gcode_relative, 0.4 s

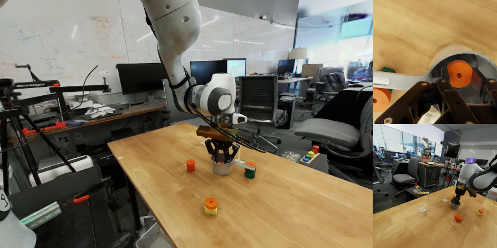R 624 55 41, -1 1 -100, -42 91 1, 36. Camera 205 -357 403, 51 80 -31, 83 -55 -6

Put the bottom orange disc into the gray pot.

G91 G1 X-0.1 Y0.1 Z-0.4 A0.1 B0.0 C0.1 S0.0
